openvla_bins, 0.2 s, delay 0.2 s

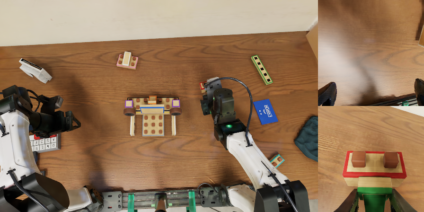R 204 -51 833, -2 -54 84, 96 -25 -14, 31. L -325 77 756, 31 22 93, 93 -26 -25, 81. Camera 911, -1 -35 -94

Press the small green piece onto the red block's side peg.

125 130 150 138 120 141 0 128 128 128 128 128 128 223
